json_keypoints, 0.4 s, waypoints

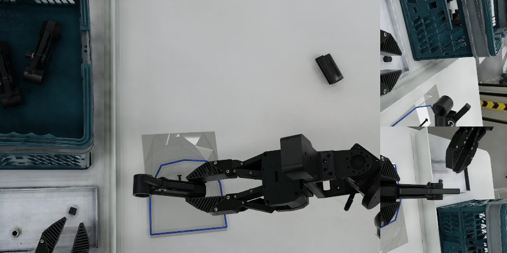R 405 -10 86, 2 78 -62, 99 -9 -8, 30. L 353 182 61, 84 -31 -44, -34 -94 0, 21. Camera 295 193 846, 26 -25 -93, -6 -97 24
{"right": {"points": [402.2, -103.6, 160.9, 380.1, -7.4, 88.3, 429.6, -12.1, 84.2]}, "left": {"points": [252.2, 218.8, 113.9, 346.4, 163.1, 60.6, 360.3, 201.2, 60.7]}}

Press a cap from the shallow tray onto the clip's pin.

{"right": {"points": [402.1, -101.9, 162.4, 394.7, -7.0, 88.7, 414.6, -8.8, 87.1]}, "left": {"points": [259.9, 220.0, 97.7, 355.4, 165.9, 45.1, 368.6, 204.8, 45.0]}}
